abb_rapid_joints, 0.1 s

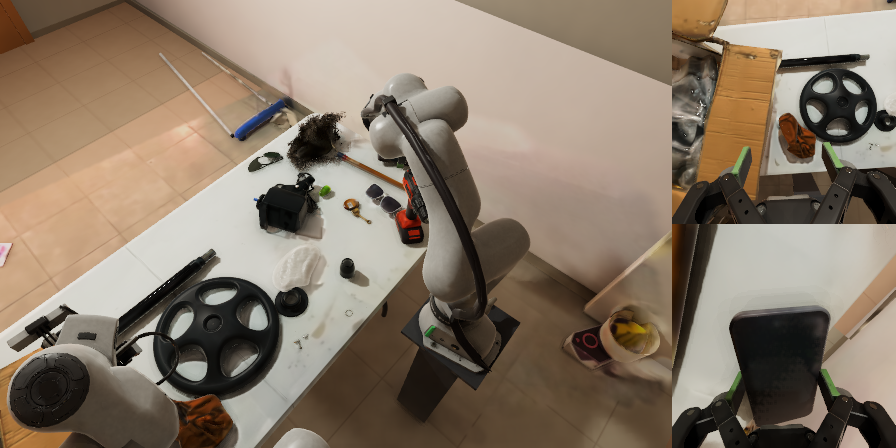R joints -16 50 -31 -97 35 137 -99, 489 -760 1, 0 0 -100, 61 -79 0, 90. L joints 6 -62 5 -161 1 126 11, 347 364 396, 46 2 -89, 0 -100 -2, 90. Camera -98 266 1125, 40 -45 -80, -75 -66 0
T_ROB_R: MoveAbsJ [-15.7,49.7,-30.7,-96.7,34.5,136.6,-98.5], vmax, fine, tool0;
T_ROB_R: g_MoveTo 90.3;
T_ROB_L: MoveAbsJ [6.1,-62.2,5.3,-160.9,1.3,126.2,11.4], vmax, fine, tool0;
T_ROB_L: g_MoveTo 90.4;

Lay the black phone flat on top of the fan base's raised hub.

T_ROB_R: MoveAbsJ [-15.8,49.8,-30.7,-96.4,34.5,136.5,-98.5], vmax, fine, tool0;
T_ROB_R: g_MoveTo 90.2;
